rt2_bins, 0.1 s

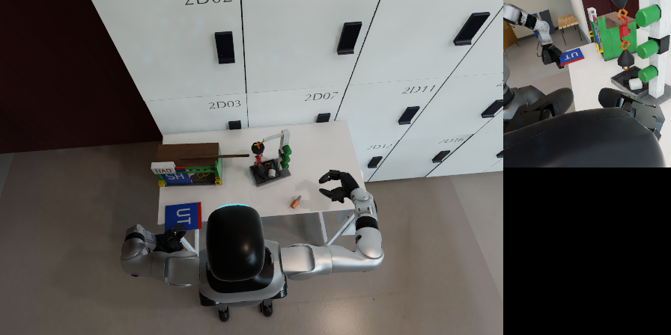R 269 -276 143, 11 97 -23, 96 -17 -23, 27, tips -15 67 127, -16 103 124, -50 44 58. L 199 222 2, 53 -85 1, 1 -1 -100, 34, tips 10 63 124, 12 105 131, 46 41 54. Camera -126 -34 1085, 46 -1 -89, -7 -100 -2

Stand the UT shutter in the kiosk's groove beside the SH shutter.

0 128 128 128 128 128 128 164 128 128 128 128 128 128 128 128 128 129 127 128 127 128 128 179 128 128 128 128 128 128 128 128 128
